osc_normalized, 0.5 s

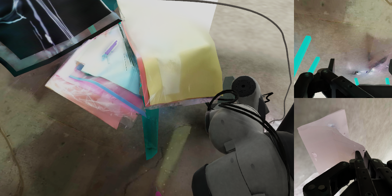R 806 -188 120, 63 -26 -73, 74 -7 67, 8. L 352 654 398, 50 1 -87, 0 100 2, 87. Camera -31 0 870, 68 22 -70, 32 -95 0

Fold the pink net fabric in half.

[0.082, 0.003, -0.063, -0.018, 0.027, -0.023, 1.00, 0.000, 0.000, 0.000, 0.000, 0.000, 0.000, -0.99]
